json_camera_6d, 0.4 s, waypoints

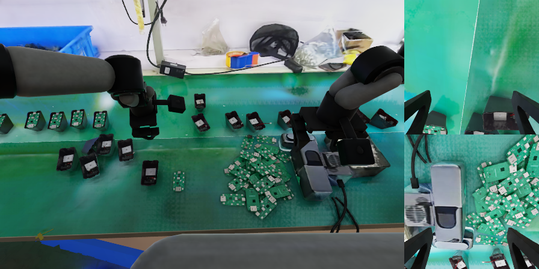R 254 28 449, 4 69 72, -100 1 5, 78. L -157 -30 593, -5 44 90, 16 89 -42, 85. Base. Camera 505, -1 -69 -72
{"right": {"position": [0.254, 0.028, 0.449], "rotation": [-0.026, 0.722, -0.691, -0.999, 0.007, 0.046], "gripper": 0.078}, "left": {"position": [-0.157, -0.030, 0.593], "rotation": [0.986, -0.123, 0.116, 0.161, 0.891, -0.424], "gripper": 0.085}, "base": [0.000, 0.000, 0.000]}

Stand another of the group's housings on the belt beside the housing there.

{"right": {"position": [0.254, 0.028, 0.450], "rotation": [-0.028, 0.722, -0.691, -0.999, 0.008, 0.048], "gripper": 0.078}, "left": {"position": [-0.221, 0.015, 0.556], "rotation": [0.968, -0.183, 0.174, 0.241, 0.878, -0.413], "gripper": 0.087}, "base": [0.000, 0.000, 0.001]}
